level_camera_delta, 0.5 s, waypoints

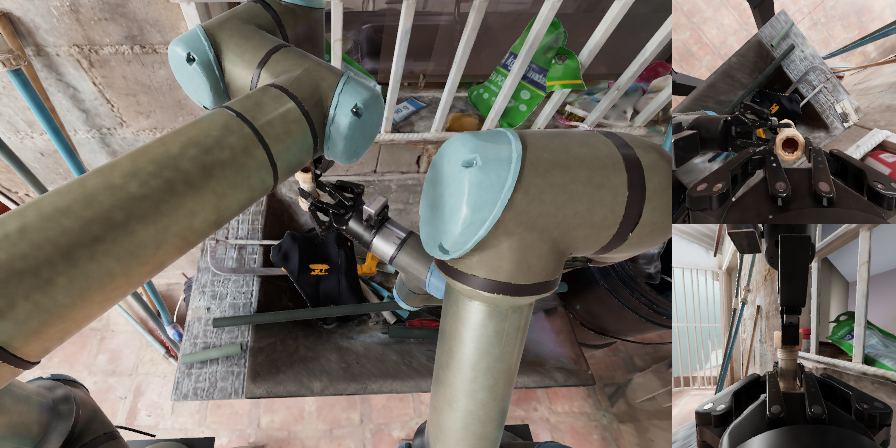R -43 538 416, -78 0 63, 63 0 78, 32. L -49 482 422, 0 100 0, -78 0 62, 46. Camera 757, 1 85 53, 100 -1 0

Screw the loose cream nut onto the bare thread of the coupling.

R500500500500500500468 L500499500500512500460
